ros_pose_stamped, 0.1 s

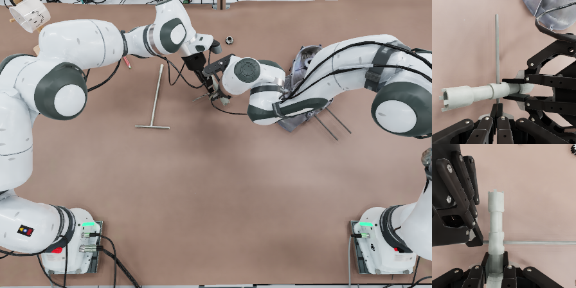R 499 13 55, 32 21 -93, 51 -86 -1, 21. L 512 56 67, -41 -38 -83, -72 -43 55, 4. Camera -59 15 1046, 33 2 -94, 0 -100 -2
right_pose: {position: {x: 0.4990, y: 0.0134, z: 0.0549}, orientation: {x: -0.946, y: -0.260, z: -0.184, w: 0.058}}
right_gripper: {position: 0.0213}
left_pose: {position: {x: 0.5120, y: 0.0556, z: 0.0667}, orientation: {x: 0.840, y: -0.458, z: -0.092, w: 0.277}}
left_gripper: {position: 0.0041}

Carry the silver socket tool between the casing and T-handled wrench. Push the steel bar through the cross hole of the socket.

right_pose: {position: {x: 0.4990, y: 0.0134, z: 0.0549}, orientation: {x: -0.946, y: -0.260, z: -0.184, w: 0.057}}
right_gripper: {position: 0.0001}
left_pose: {position: {x: 0.5130, y: 0.0537, z: 0.0661}, orientation: {x: 0.839, y: -0.458, z: -0.090, w: 0.278}}
left_gripper: {position: 0.0003}
